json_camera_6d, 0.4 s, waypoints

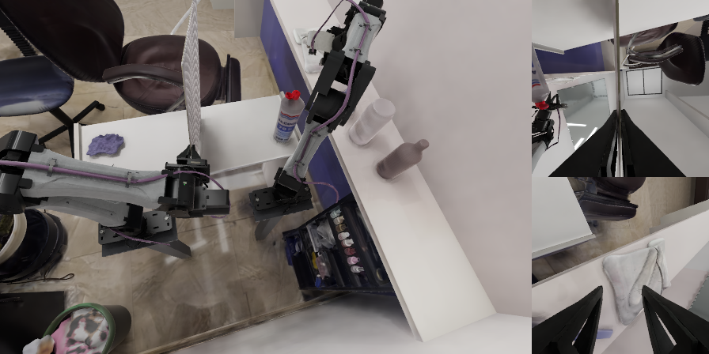R 196 -415 787, -30 -20 93, 12 -98 -17, 50. L -200 -75 623, -10 -80 59, -97 -4 -23, 4. Camera 780, 13 -39 -91
{"right": {"position": [0.196, -0.415, 0.787], "rotation": [-0.945, -0.061, -0.320, 0.122, -0.977, -0.173], "gripper": 0.050}, "left": {"position": [-0.200, -0.075, 0.623], "rotation": [-0.204, 0.593, 0.779, -0.973, -0.038, -0.226], "gripper": 0.004}}

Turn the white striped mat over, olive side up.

{"right": {"position": [0.195, -0.414, 0.787], "rotation": [-0.943, -0.056, -0.327, 0.122, -0.975, -0.184], "gripper": 0.050}, "left": {"position": [-0.221, -0.081, 0.634], "rotation": [-0.631, 0.501, 0.592, -0.753, -0.213, -0.623], "gripper": 0.000}}
